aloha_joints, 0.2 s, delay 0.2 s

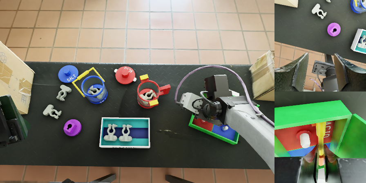R joints 4 91 47 -34 8 -64, 277 -265 23, 21 -13 -97, 90 -37 24, 9. L joints 37 61 78 -75 12 19, 183 334 261, 54 14 -83, 24 -97 0, 51. Camera 102 30 702, 38 1 -93, 1 -100 0
[0.642, 1.072, 1.368, -1.311, 0.217, 0.333, 0.58, 0.076, 1.587, 0.813, -0.596, 0.142, -1.118, 0.10]

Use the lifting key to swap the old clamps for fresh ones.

[0.642, 1.072, 1.368, -1.312, 0.217, 0.333, 0.58, 0.078, 1.495, 0.963, -0.887, 0.136, -1.101, 0.00]
